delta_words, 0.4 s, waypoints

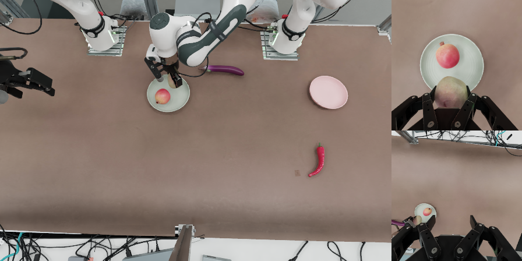R -448 490 274, 2 100 5, -100 2 -6, 89. L -107 833 544, 1 100 0, -53 1 85, 72. Camera 932, 0 95 32, 100 0 0

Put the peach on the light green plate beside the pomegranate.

R right 0 L left 3 down 40 away 8 tipleft 1 close 40
